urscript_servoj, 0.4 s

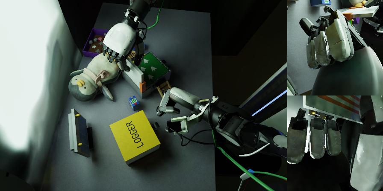R joints -9 -81 87 -126 20 65, 507 -7 145, -45 53 -71, -77 -64 1, 22, tips 41 97 68, 45 49 72, 24 75 5, 38 73 -10, 51 70 -25. L joints 57 -51 42 -12 -34 134, 393 168 77, 24 13 -96, 46 -89 0, 41, tips 34 -102 76, 36 -36 79, 22 -73 12, 37 -72 -1, 51 -71 -14. Camera 461 380 678, 1 -46 -89, -100 -2 0
servoj([-0.1557, -1.4105, 1.5237, -2.2022, 0.3520, 1.1393]) # right
rq_move(198) # right
set_thumb([0.041, 0.097, 0.068]) # right
set_index([0.045, 0.049, 0.072]) # right
set_middle([0.024, 0.075, 0.005]) # right
set_ring([0.038, 0.073, -0.010]) # right
set_little([0.051, 0.070, -0.025]) # right
servoj([0.9923, -0.8958, 0.7254, -0.2178, -0.5966, 2.3474]) # left
rq_move(147) # left
set_thumb([0.034, -0.102, 0.076]) # left
set_index([0.036, -0.036, 0.079]) # left
set_middle([0.022, -0.073, 0.012]) # left
set_ring([0.037, -0.072, -0.001]) # left
set_little([0.051, -0.071, -0.014]) # left

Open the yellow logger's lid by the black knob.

servoj([-0.0442, -1.3927, 1.4955, -2.4382, 0.4211, 1.3826]) # right
rq_move(181) # right
set_thumb([0.041, 0.096, 0.068]) # right
set_index([0.045, 0.050, 0.072]) # right
rq_move(130) # left
set_thumb([0.034, -0.101, 0.076]) # left
